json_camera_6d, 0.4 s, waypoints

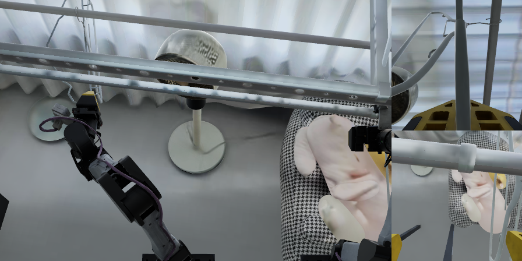R 458 19 1240, 1 -5 100, 100 -1 -1, 94. L -304 -102 1415, 4 -90 43, -2 -43 -90, 6. Camera 1445, 0 -43 -90
{"right": {"position": [0.458, 0.019, 1.240], "rotation": [-0.007, -0.999, -0.051, 1.000, -0.007, -0.008], "gripper": 0.094}, "left": {"position": [-0.304, -0.102, 1.415], "rotation": [-0.999, -0.027, 0.031, -0.016, -0.435, -0.900], "gripper": 0.006}}

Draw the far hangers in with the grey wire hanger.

{"right": {"position": [0.458, 0.019, 1.240], "rotation": [-0.007, -0.999, -0.052, 1.000, -0.007, -0.007], "gripper": 0.094}, "left": {"position": [-0.302, -0.100, 1.415], "rotation": [-0.999, -0.035, 0.020, -0.003, -0.424, -0.906], "gripper": 0.000}}
